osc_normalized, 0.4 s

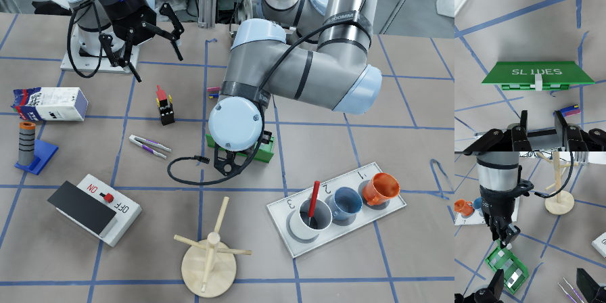R 441 -90 336, 39 43 -82, 44 -87 -25, 88. L 471 92 176, -54 16 -83, -29 -96 0, 36. Camera 881 -1 772, -51 8 -86, 2 100 8

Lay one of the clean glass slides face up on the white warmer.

[0.000, 0.000, 0.000, 0.000, 0.000, 0.000, -1.00, -0.136, 0.026, -0.071, -0.059, -0.228, 0.001, 0.19]
